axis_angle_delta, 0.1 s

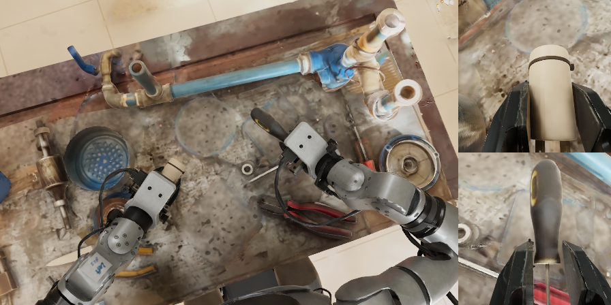R 286 -153 54, 70 31 -65, 51 -85 15, 22. L 285 81 50, 59 -55 -59, -76 -63 -17, 33. Camera 160 3 761, 19 -6 -98, -30 -95 0

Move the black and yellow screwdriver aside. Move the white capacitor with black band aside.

right position: 0.9 1.3 -0.2; rotation: -0.09 -0.01 1.00 4.5; gripper: 0.0
left position: -0.3 0.0 0.0; rotation: 0.00 -0.10 -0.99 4.0; gripper: 0.0
